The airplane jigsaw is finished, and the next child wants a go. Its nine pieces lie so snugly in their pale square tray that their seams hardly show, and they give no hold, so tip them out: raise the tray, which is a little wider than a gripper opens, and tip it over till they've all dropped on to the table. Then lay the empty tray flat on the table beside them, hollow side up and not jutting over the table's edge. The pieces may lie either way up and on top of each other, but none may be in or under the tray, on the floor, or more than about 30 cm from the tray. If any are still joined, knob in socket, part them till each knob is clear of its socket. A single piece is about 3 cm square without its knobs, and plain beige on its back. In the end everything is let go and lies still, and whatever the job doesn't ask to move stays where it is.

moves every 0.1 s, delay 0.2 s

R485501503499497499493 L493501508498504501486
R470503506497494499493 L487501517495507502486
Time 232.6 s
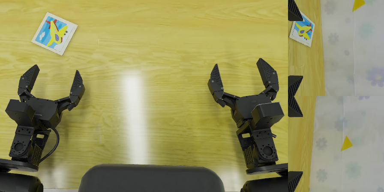C580 R556681306487525596599501513108e570657157 L440690304514531594599499486108e420659159

R463501508497493500494e525510520 L480498522496508504488e462506529
R477498506499496500500e530505517 L488495515499505503494e471501519
R475499505499494498492 L487500513498505504486
R468502507498493497493 L488503514496507504487
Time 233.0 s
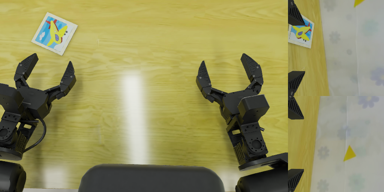C580 R546682308481529594598501519101e575660162 L435690310522536591597500477094e410661166

R463500509498493498495 L483500519497507506490
R476498506499496499500e512508520 L490499513498505504500
R476498506500495498492e514508522 L490499511498505504487
R468502506499492496492 L490502512497507505488
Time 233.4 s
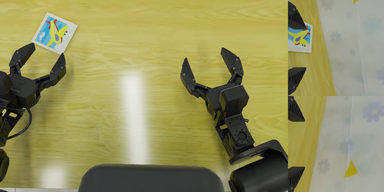C580 R535683310475533591596499527094e579664170 L431691315528542586594504468082e401661175

R463502508498492497494 L485501516498507507491
R477500506499495498500 L491500510499504504500
R477499506500495497492 L492501509499505504488
R469504507498493495492 L492503510498507506489
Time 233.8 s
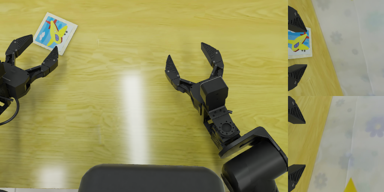C580 R523684312468536587593496536087e582668180 L427692319532547582591510459071e393659183

R463502508498492495494 L488502514498507508492
R477498507500495497500e501507525 L493501508499505504500
R476499506500494497490e502505527 L493502507500505504489
R470504507499492494491 L492504508499507506489
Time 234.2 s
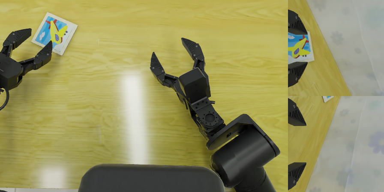C580 R512686314463541583589491544080e580673191 L424693323536552578585515450061e387656190

R463503508500490494493 L491503511499507507492
R476500506500493496500 L494501508499504505500
R477501506500493495491 L495502507499505505489
R469503507500491493491 L494503508499508507490
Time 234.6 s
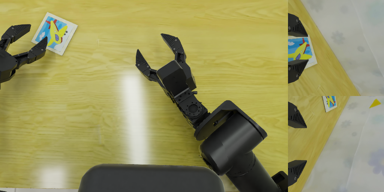C580 R500687317457545579583485554071e579675203 L421694326538556574579521443051e382653195

R466502507501490493493 L492503509500508507492
R465502508501489492489 L492503509500508507488
R465505508501488490491 L492505509500509509490
R472501508502491492494 L493503508500507507493
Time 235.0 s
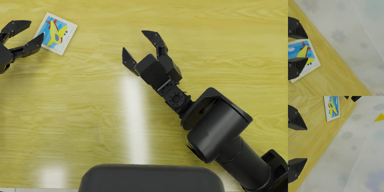C580 R489689319452550573574478564062e576675216 L419695329541560569570528435040e377648202

R473502507502490491490 L494504507500508507489
R467505507502487489491 L493505508500511510490
R478501507502492493494 L494503506500507507493
R480502506503491493490 L494503506501507506489
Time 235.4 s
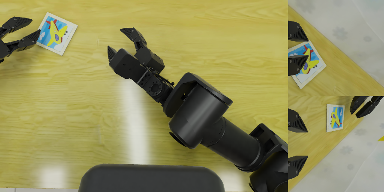C580 R476692321448556565559468574051e573673232 L416696332542565564557535426028e374643208

R474507505503487489492e496481539 L494506506501511509491
R473506508504486487487 L491506509501511511487
R474505508505486488490 L493505509501511510491
R476505507505486488487 L494505507501512510491
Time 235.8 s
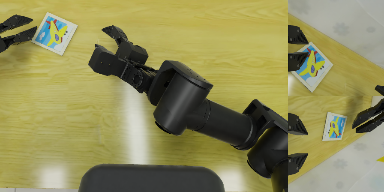C580 R466694323446561559542459581040e570667246 L414698335542569559542543420016e372640215

R478506506505485488491 L494505507502512510494
R480505507506485488489 L494505507502512510492
R483507506506486488493 L495505506502512510500
R485506505507486488495 L496504506502512509500
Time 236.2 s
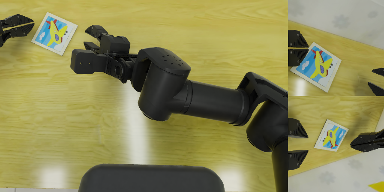C580 R456697325445566551516449584026e567657260 L411701337541575552519549415002e373639222

R486506505507486488500 L496505506502512509500
R488507505506486488500 L496505506503512509500
R489507505506485489500 L497505505503513509500
R491506505507485489500 L497506504502513509500
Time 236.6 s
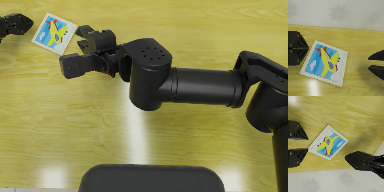C580 R450700326446571545489441580020e563647269 L410703339540579547495553415000e375640229

R493507505507486489500 L497505504502512508500
R493507503506486489500 L498505504502512508500
R496507503506486489500 L498505503502512508500
R498503504504491494500 L499502502502507505500
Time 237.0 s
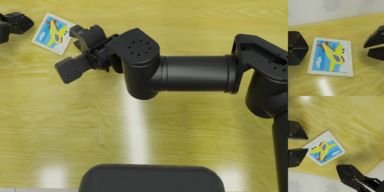C580 R445703327448576540463438570020e559639275 L409706340537583542472553420000e378641235

R499504503504492494500 L498502502501507505500
R498507502505489492500 L499505501501510507500
R498505501504491493500 L500503502502507505500
R501505503504491493500 L500503502502508505500
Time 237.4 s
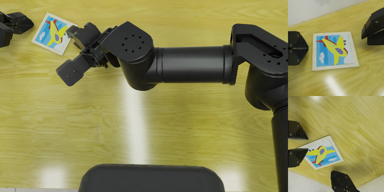C580 R444706327451579537447439559020e556633278 L408708340535585539456551427000e380641240

R499506501505487492500 L499505501502512507500
R501504503504492494500 L500502502501508504500
R501501503502498497500
Re500505498
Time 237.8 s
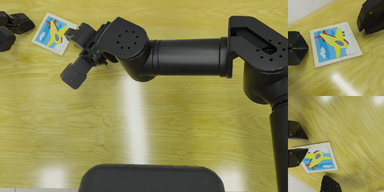C580 R443708327453582534433442546020e554629279 L408710340533587536442549435000e382641244

Re502505498
hold
hold
hold
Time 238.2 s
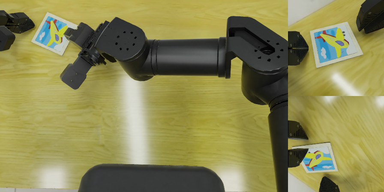C580 R443708327454582535431443544020e553630279 L408710341533587536441549436000e382640245

hold
hold
hold
hold
R500502499 L501501499
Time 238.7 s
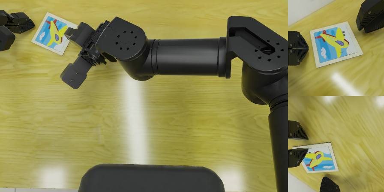C580 R443708328454582535431443544020e553630279 L408710341533587536441549435000e382640245

R500504498 L502502498
R500505498 L502503498
R500506499 L501504498
R500506499 L500504499
R499505498e501509496 L500504499
R498505498e501510496 L500504500
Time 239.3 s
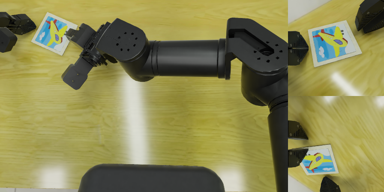C580 R444710327455582535431443545020e553631279 L409711340533587536441548436000e382641245

R499505498 L500505500
R500504500 L500505499
R500505499 L500504500
R500500500 L500500500
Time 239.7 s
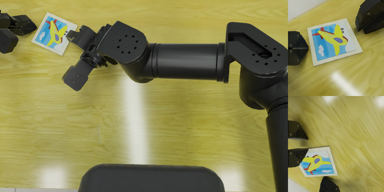C580 R444711327454582535431443544020e553633278 L408713340533587536441548436000e383641245

R500500500 L500500500
hold
hold
hold
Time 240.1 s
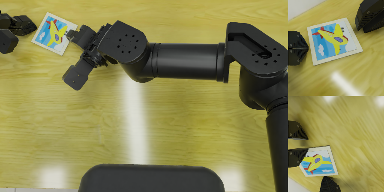C580 R443711327454582535431443544019e553633278 L408713340533587536441548435000e383641245

hold
L500502500
L500503500
L500504499
L500506499
L500507498
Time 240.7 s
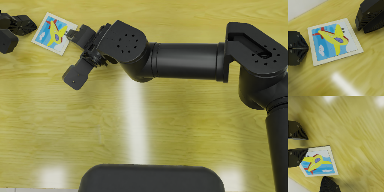C580 R443711328454582535431443545019e553633278 L408713340533587536441549436000e383641245

L500500500500500500500
L500500500
hold
hold
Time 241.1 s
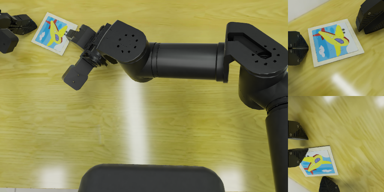C580 R443711328454582535431443545019e553633278 L409713341533587537441550436000e383642245

L506501496
L511502494
L511502494
L509502494
L508502494
L508502494
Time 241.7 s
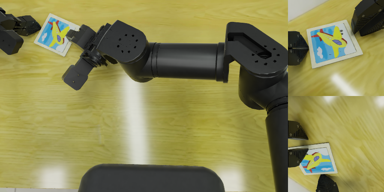C580 R443711328454582535431443545019e553633278 L412713340533587537442550436000e382642243

L505502495
Re501506497 L505502495
Re501507497 L506501495
L507501494
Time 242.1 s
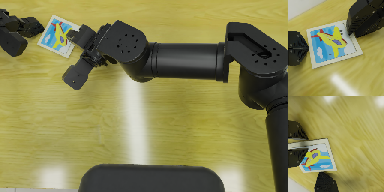C580 R443711328455582535431443544019e553633277 L414713339533587537442550436000e382643241

L506501495
L506501496
L506501496
L506501496
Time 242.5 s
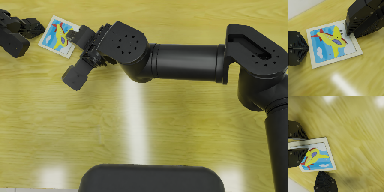C580 R443711327454582535431443544019e553635277 L415713338532587538442549435000e381643240

L506501496
L506501497
L506501497
L506501497
L506501497
R500497500498500504500 L506501497
R500494499497500508500 L506501497
R498490497495502512500 L505502497
R495486496494503515500 L503502498
R493484496493506517500 L502502498
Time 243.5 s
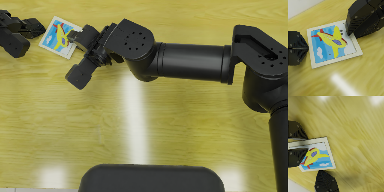C580 R444711326449580531435440547019e557636276 L416713338532587537442549436000e381643240

R492485497492508517500 L502502498
R490484496497508514500 L502502498
R490482498501508511500 L502503498
R486482496504506510500 L502503498
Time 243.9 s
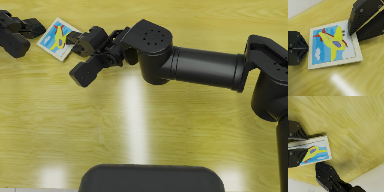C580 R441708323435571528454434559020e563642273 L416713338533587537442549436000e381643240

R485484497505504508500 L502502498
R491488500504502505500 L503502497
R490486501508500504500e498507495 L504502497
R490485503512499503500 L504502497
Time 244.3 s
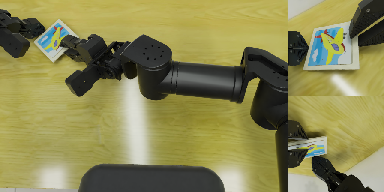C580 R438705320431564534465429561020e564647270 L415713338532587538442550436000e381643240

R493489502508500502500 L504503496
R499494501509497499500 L498502499
R501492505514495497500 L498502499
R503495506509497497500 L498502499
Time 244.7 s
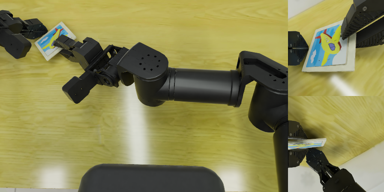C580 R434700319428556540467421551020e563648269 L417713338534587537441550436000e381643240

R504496506505499497500 L498501499
R505496508505499497500 L497501499
R506496508504499497500 L497501499
R505496506505507495500 L497501499
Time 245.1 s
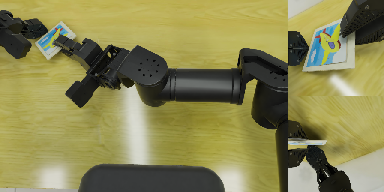C580 R435699320428555543461417541020e563646270 L417713338534587537441550436000e381643240

R503495504507514493500 L498501499
R494495492504507497500 L498501500
R495496494 L497501500
R502497504 L497501500
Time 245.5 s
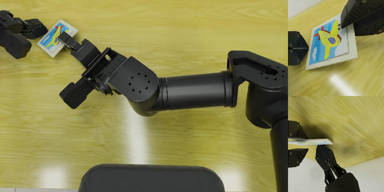C580 R437699322438557554459418540020e560646270 L417713337534587537441550436000e381643240

R501497504 L497501500
R500496503 L497501500
R500496503 L498501500
R501497502 L498501500
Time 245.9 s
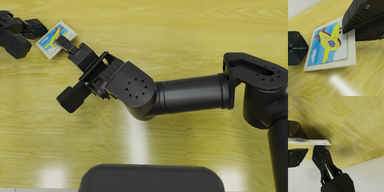C580 R437699321438557554459418540020e559647270 L417713337534587537441550436000e381643240

R500499502 L498501500
R500499501 L498501500
L498501500
L498501500
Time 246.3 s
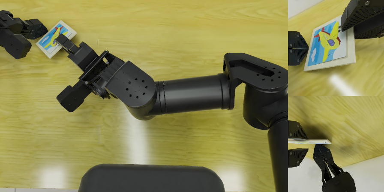C580 R437698322439557555459418539020e559647270 L417713337534587537441550436000e381643240

L498501500
L498501500
R501500499501501500500 L498500500
R502499498502502501500 L498499500
R501502495501500501490 L498499500
R502504496501500500490 L498500500
R504505499501500500489 L498500500
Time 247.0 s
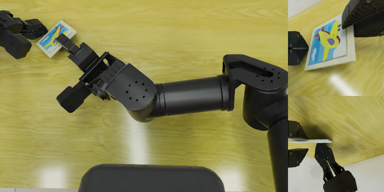C580 R437698322439555557461417539019e559648269 L417713337534587537441550436000e381643240

R503505498500500500494 L498499500
R502504499500500500491 L498500500
R501502499500500500494
hold
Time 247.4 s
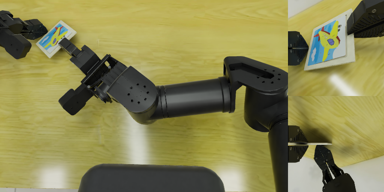C580 R438699321438555557461416538005e560648269 L417713337534587537441550436000e381643240

R502501501
R502501501
R502498500500498500497 L494494503501501501500
R502494499499496501497 L490489506502502501500
R503488499499492502497 L490485509502502501500
R503483499499490502497 L492484509502502501500
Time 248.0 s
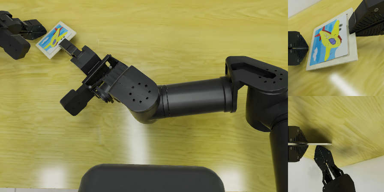C580 R438699320438555556460416538004e561648269 L416713337533587536440549437000e381643240

R507474497497489504497 L495486507
R508467491494487506497 L496488506502501500500
R508476498496493504497e521493499 L498492504
R509477497495497504497e518497496 L498493504502501500500
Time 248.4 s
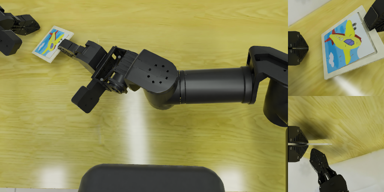C580 R439692316426554540458417535004e570643271 L412708339532587537437549439000e381641242

R509475483491495505497 L499493504
R511473486492495505497 L499492504
R512473487492497505497 L499491504501501500500
R513472483491499505497 L498490504
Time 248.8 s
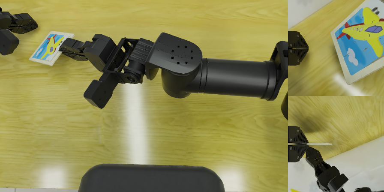C580 R443684312421554529459418540004e578640270 L412707339532587537436549441000e381640243

R512473483491499504497 L498490505502501500500
R513475481490500503497 L499492504
R514474480490502504497 L499492504
R513476480491502504497 L499492503501501500500
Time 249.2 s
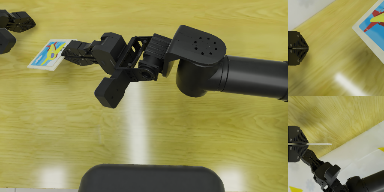C580 R448673304417552519463423551004e587638268 L410705340532587537435549442000e381639243

R513477479490502503497 L498491503
R514475479489504503497 L498490503502501500500
R513476480491504503497e512504488 L499491503
R507486489477513505497e498519488 L500489503502502500500
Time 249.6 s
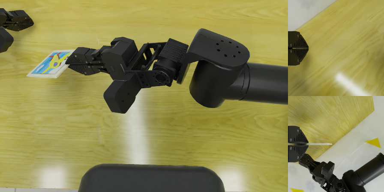C580 R454663295415551514469430565004e593638264 L409703340532587537434548443000e380638244

R502495496461522507497 L500488503502502500500
R498496498458525508497 L498487504502501500500
R498494500458525508497 L499489503502501500500
R498494500457525508497 L500488503502502501500
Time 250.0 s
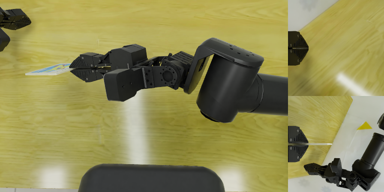C580 R457660292415551512487456589004e593644260 L409701340532587537432548445000e380638244

R498494503457527509497e407555466 L500486502502502501500
R498493502456527510497 L500487502
R497494501454526511497 L500489502502502500500
R502498504448530509497e497509485 L501488501502502500500
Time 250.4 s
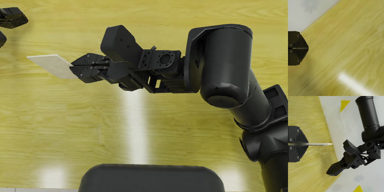C580 R457660291415551514528522593004e566665250 L407698340531587538430548446000e379636243

R503500501438534510497 L500487501502502500500
R508511500471513500497e520499499 L501488501
R507518495511489492497e524488518 L501489501502501500500
R504507502541476491497 L501487501502502500500
